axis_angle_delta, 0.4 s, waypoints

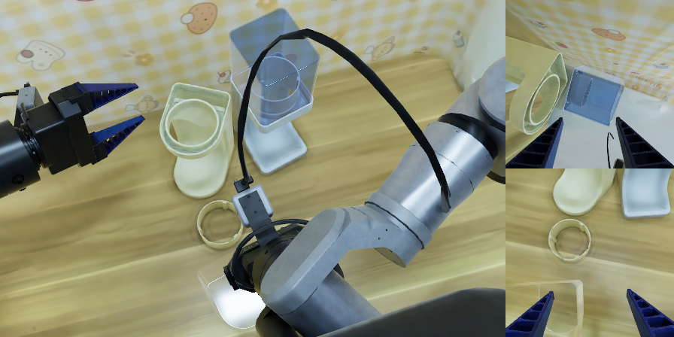R 295 -35 161, 51 8 -86, 16 -99 0, 75. L 522 87 268, 34 -91 -25, 33 -13 93, 58. Camera 155 24 867, 34 -11 -93, -31 -95 0

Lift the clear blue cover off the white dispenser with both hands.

right position: 8.7 -4.6 3.6; rotation: 0.08 -0.99 -0.06 21.4; gripper: 10.3
left position: 0.4 -6.9 4.4; rotation: 0.90 -0.24 -0.37 16.2; gripper: 5.0
